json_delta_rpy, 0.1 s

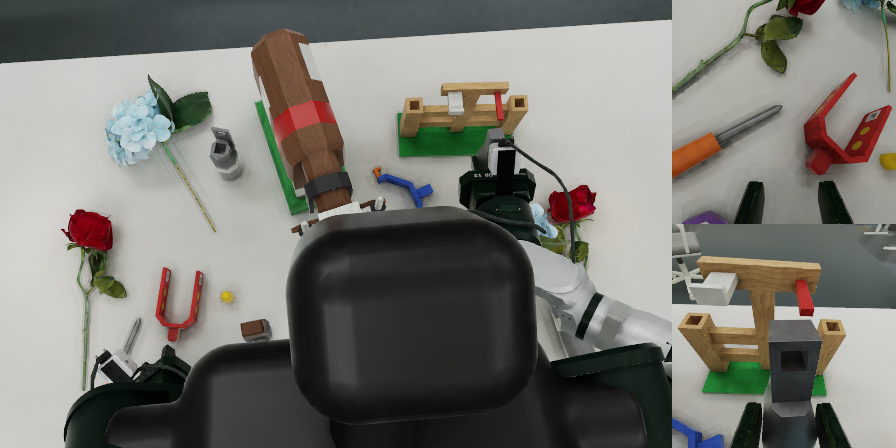R 370 -251 140, 86 -8 -50, -6 -100 6, 37. L 105 314 49, 69 14 -71, 49 -81 32, 36. Camera 60 26 1192, 22 -2 -98, -8 -100 0

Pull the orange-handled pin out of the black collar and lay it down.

{"right": {"position": {"x": 2.6, "y": -0.4, "z": -1.9}, "rotation": {"roll": 0.2, "pitch": -0.3, "yaw": -0.7}, "grip": 0.00}, "left": {"position": {"x": 0.0, "y": -2.1, "z": -1.4}, "rotation": {"roll": 4.0, "pitch": -2.0, "yaw": -6.6}}}
